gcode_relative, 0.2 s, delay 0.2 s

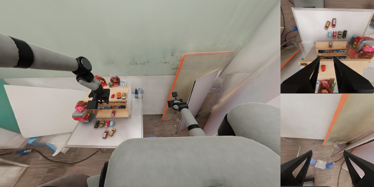R 580 -292 64, 72 -15 -68, 0 -98 22, 89. L 398 285 300, 2 -1 -100, 2 100 -1, 38. Base. Camera 67 61 693, 72 -1 -69, -2 -100 0

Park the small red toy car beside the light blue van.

T2 G91 G1 X39.1 Y-7.1 Z2.9 A0.2 B0.3 C-0.5 S38.3
